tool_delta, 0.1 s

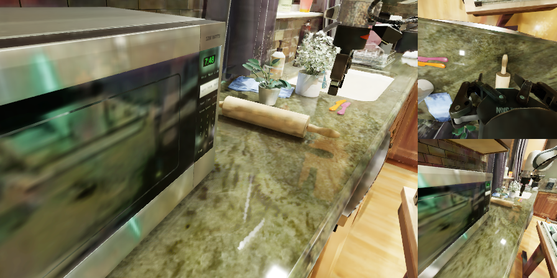R 351 215 732, -2 100 0, -51 -1 -86, 88. Camera 349, 3 46 89, 100 -7 0

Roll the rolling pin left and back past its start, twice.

R502499500501504500499
